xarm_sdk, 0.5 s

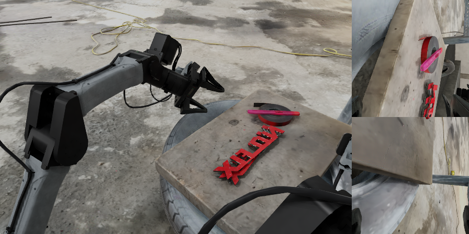R 300 -423 266, 88 6 -48, 48 -24 85, 96. L 480 -97 253, 18 -87 -45, -8 -47 88, 84. Camera -126 -109 630, 79 15 -59, 18 -98 0
right.set_servo_cartesian([300.3, -422.9, 266.0, 119.5, -13.7, 86.4])
right.set_gripper_position(835)
left.set_servo_cartesian([480.5, -97.0, 253.2, 117.4, -8.7, 7.2])
left.set_gripper_position(726)

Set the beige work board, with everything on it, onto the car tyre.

finish()
